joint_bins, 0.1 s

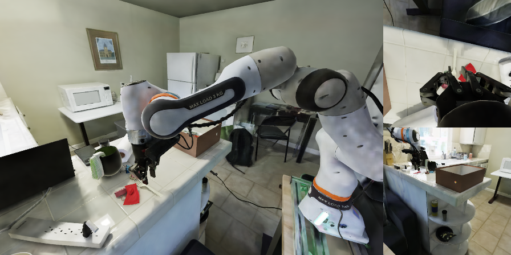R joints 30 36 2 -76 -2 111 29, 610 380 62, -2 0 -100, -5 100 0, 36. Camera 262 676 471, 45 -79 -42, -86 -51 2

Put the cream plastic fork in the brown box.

128 130 128 127 128 131 128 105
